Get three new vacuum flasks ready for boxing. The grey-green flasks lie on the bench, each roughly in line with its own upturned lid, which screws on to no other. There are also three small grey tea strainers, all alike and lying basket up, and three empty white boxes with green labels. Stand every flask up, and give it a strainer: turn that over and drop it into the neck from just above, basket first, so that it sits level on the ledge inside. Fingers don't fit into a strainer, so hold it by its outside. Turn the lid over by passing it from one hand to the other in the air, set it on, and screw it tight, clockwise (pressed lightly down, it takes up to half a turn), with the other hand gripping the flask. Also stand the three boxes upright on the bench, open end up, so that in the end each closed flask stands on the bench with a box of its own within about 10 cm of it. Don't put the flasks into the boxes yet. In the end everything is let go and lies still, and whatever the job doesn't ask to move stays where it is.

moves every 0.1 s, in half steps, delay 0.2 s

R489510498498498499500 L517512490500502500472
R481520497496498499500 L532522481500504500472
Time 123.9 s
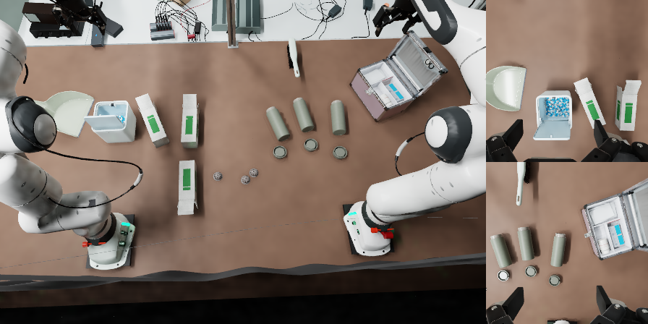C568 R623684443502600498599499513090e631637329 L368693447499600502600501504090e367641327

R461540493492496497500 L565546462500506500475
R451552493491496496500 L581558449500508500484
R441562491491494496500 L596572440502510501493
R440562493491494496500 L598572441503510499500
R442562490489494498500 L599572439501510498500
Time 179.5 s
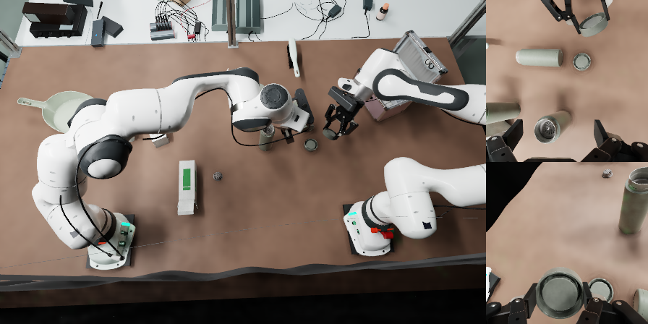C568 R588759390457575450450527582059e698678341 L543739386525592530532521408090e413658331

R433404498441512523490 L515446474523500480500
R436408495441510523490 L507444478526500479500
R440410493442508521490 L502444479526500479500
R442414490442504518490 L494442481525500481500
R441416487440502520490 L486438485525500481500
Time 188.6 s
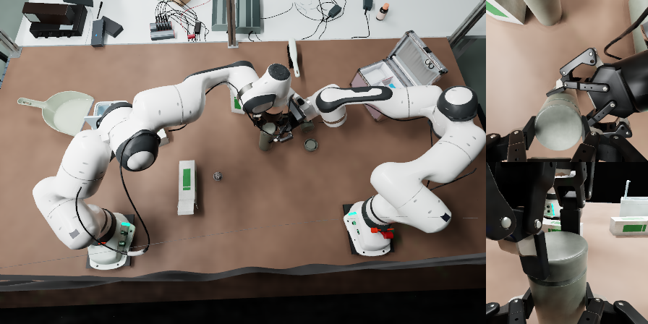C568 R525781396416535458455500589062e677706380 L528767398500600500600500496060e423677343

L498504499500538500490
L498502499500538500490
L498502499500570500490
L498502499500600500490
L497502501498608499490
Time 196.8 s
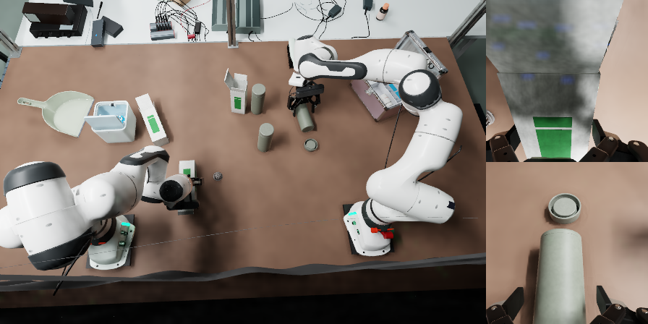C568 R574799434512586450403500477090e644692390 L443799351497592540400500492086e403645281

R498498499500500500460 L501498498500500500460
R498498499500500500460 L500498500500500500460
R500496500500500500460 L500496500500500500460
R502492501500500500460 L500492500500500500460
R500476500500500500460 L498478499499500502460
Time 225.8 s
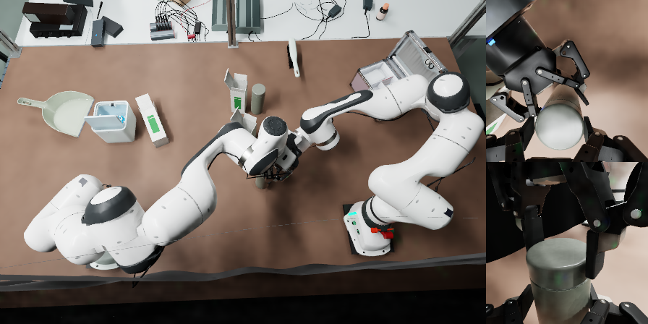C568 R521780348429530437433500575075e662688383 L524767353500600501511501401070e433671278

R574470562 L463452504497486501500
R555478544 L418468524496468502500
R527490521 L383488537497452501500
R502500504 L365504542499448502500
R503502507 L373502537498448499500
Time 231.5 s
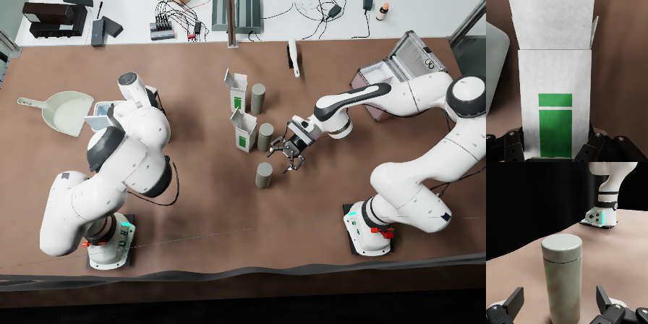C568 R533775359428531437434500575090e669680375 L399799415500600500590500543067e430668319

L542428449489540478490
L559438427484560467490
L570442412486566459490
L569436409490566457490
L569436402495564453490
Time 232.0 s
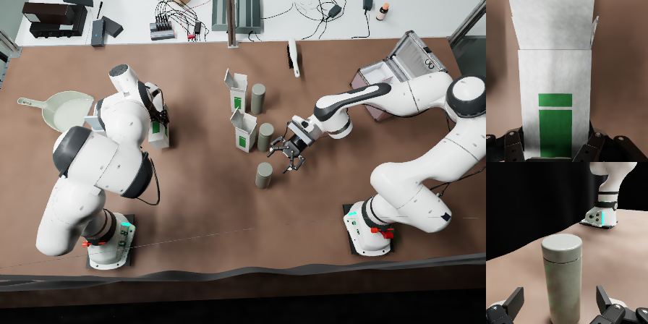C568 R533775359428531437434500575090e669680375 L410785405517598488598484510067e418655313

L571436403497562452490
L579440409502558451490
L587446414504556447490
L598456419509552444490e450484492
L601464426512550440490
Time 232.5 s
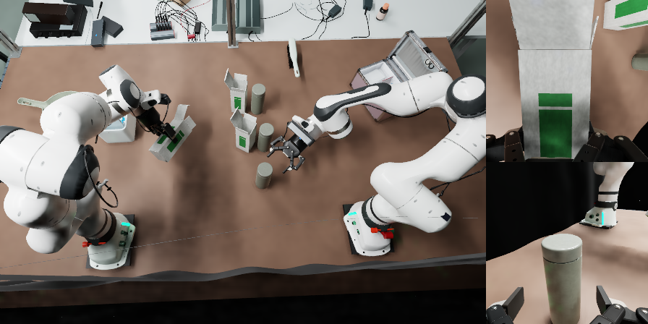C568 R533775359428531437434500575090e669680375 L430769382546583468571444457067e394641308

L604476440516544438490
L606484447517542439490
L600498459519534443490
L593506469517528446490
L599522475520528441490
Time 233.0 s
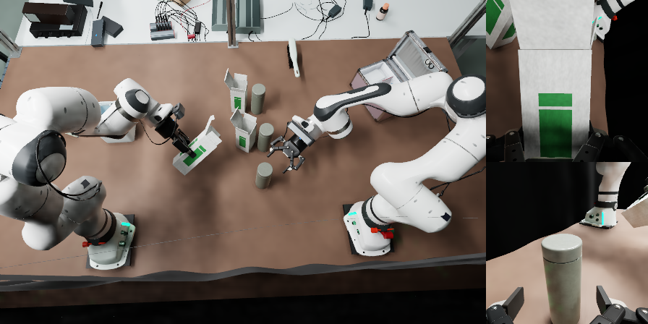C568 R533775359428531437434500575090e669680375 L458761365567557453509431428067e377641319

L612532477524528436490e436622676
L616546482528522434490e475648665
L612550484529518433490
L601558486528514434490
L596568488528510434490
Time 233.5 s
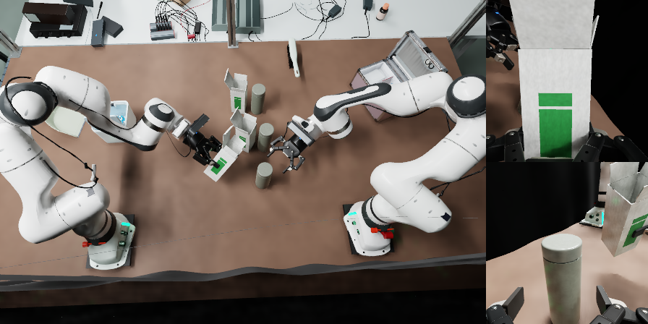C568 R533775359428531437434500575090e669680375 L486766358580526445457461419067e355667359

L570564490520506453490
L547558491511502469490
L516538494506502487490
L502530494
L497518491e496520502
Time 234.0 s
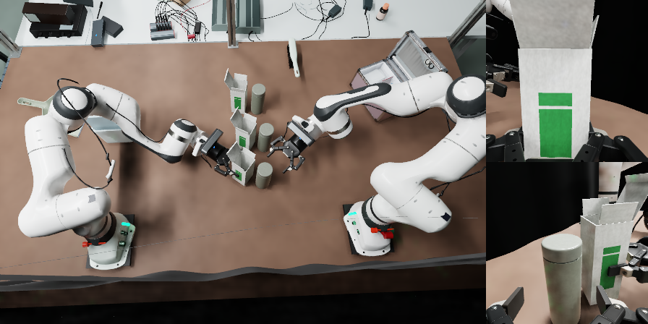C568 R533775359428531437434500575090e669680375 L505781357583500444444500417067e359704378

L500508493e496518502
L501504491
L500502493
L501502491
L500502490
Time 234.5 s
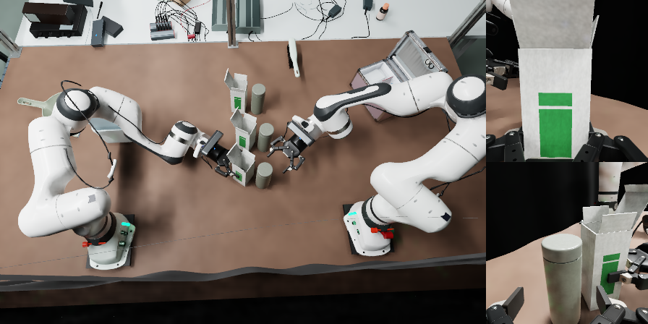C568 R533775359428531437434500575090e669680375 L505784357583500444444500417067e359708378

L500504493
L499502497
hold
hold
L500502500500500500523
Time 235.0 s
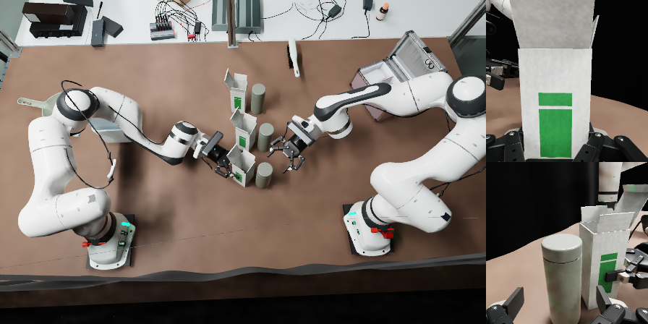C568 R533775359428531437434500575090e669680375 L505784356582500443443500418067e359708378

L500500500500500500523
L486500510500500500523
L472500520500500500517
L439498541500502500508e452490492
L418496553e440484488
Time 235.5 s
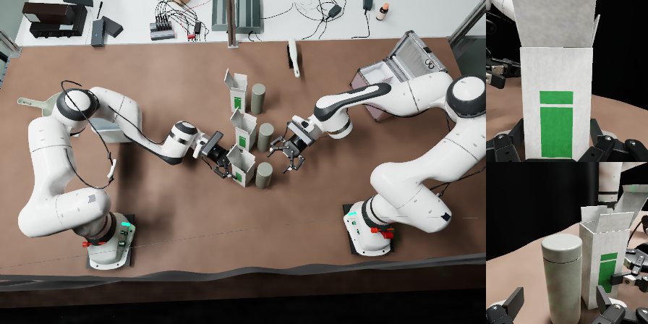C568 R533775359428531437434500575090e669680375 L503784357582500443443500418086e358707378

L406478564506500509500
L406462564514500519500
L418448553515502520500
L426450549510502514500
L444472537503500507500
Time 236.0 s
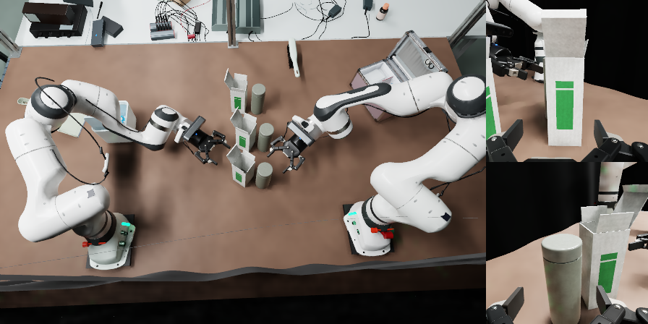C568 R533775359428531437434500575090e669680375 L482780373582511443443500418090e346696373

L459480525
L488488507
L500496500
hold
hold
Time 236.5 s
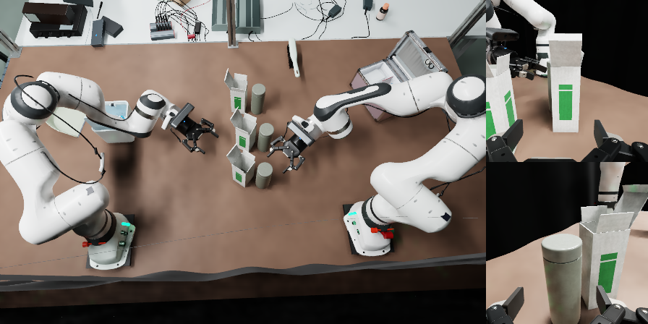C568 R533775359428531437434500575090e669680375 L472774380581517443443500418090e342684368

hold
hold
hold
hold
hold
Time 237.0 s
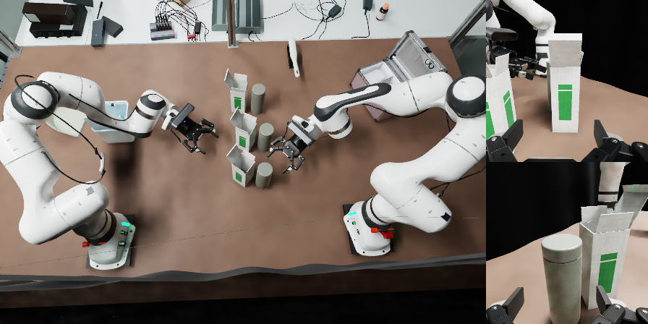C568 R533775359428531437434500575090e669680375 L472774380581517443442500418090e342684368

hold
hold
hold
hold
hold
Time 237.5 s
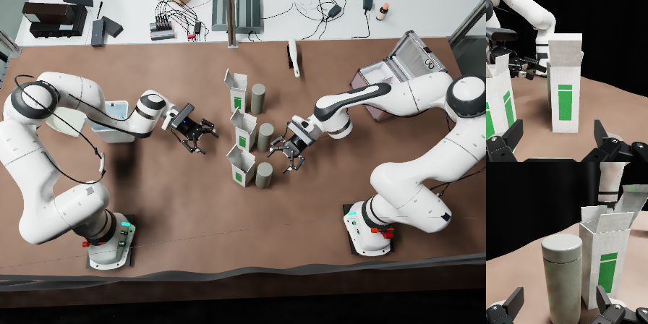C568 R533775359428531437434500575090e669680375 L472774380581516443443500418090e342684368

hold
hold
hold
hold
hold
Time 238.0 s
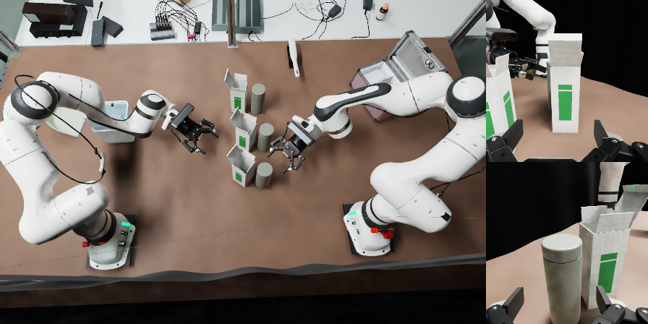C568 R533775359428531437434500575090e669680375 L472774380581517443443500418090e342684368

done
